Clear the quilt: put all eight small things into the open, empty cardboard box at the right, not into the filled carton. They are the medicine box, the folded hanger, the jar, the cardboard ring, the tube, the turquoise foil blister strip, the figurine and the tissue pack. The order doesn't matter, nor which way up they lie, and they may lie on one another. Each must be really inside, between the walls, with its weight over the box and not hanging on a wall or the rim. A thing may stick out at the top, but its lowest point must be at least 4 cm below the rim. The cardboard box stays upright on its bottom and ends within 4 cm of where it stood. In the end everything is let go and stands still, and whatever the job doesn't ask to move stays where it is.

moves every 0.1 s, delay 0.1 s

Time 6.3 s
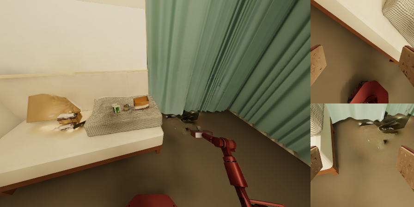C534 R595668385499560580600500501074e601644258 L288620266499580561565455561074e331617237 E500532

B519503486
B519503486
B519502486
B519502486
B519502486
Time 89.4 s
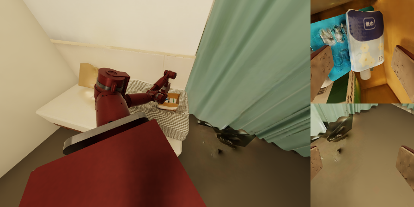C548 R682662216570560539548500412074e573638151 L535672439509600501548494587058e496610375 E563545

hold
hold
L500494500
L500488500
L500489500
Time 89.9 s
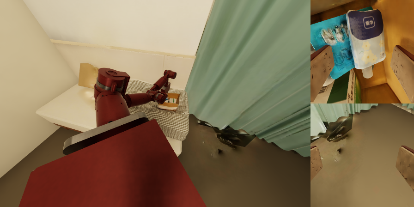C548 R682662216570560539548500412074e573638151 L535670439509600501548495587057e496609375 E563545

L500490500
L500489500
L500493500
hold
hold
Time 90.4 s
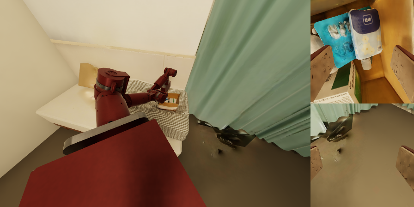C548 R682662216570560539548500412074e573638151 L535666439510600501548494588057e496609375 E563545

hold
L497500501500501501500e499500501
L490497505502504501500e496503501
L482494510506508502500e490507500
L474490514508511503500e486510500
L466489515509514505500e482511500
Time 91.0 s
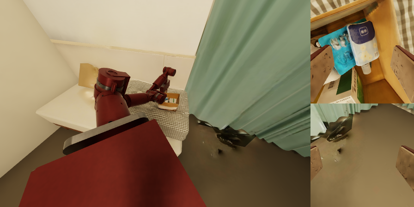C548 R682662216570560539548500412074e573638151 L529663443507599507558490581057e493611375 E563545

L463485515510517506500e479513499
L461482513511519507500e477513499
L460480512511519509500e475513498
L461479509511519510500e475512499
L463477506510520510500e475511498
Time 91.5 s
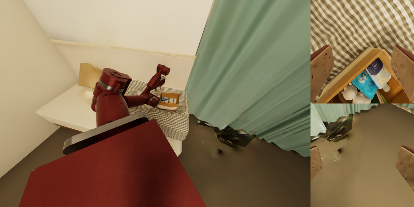C548 R682662216570560539548500412074e573638151 L510654449500597525582486555057e482617375 E563545

L467478502509519511500e476510498
L472479500508516510500e478508498
L479483499506514508500e482506498
L485487499505511506500e487505498
L491492499503506504500e492503498
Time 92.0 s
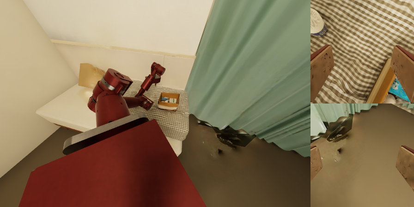C548 R682662216570560539548500412074e573638151 L495642450494591541597496522057e471621374 E563545

L496498499e497501500
hold
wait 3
L493508503499502501500e494502499
L475526509496507504500e480505498
L452546515494512507500e463507497
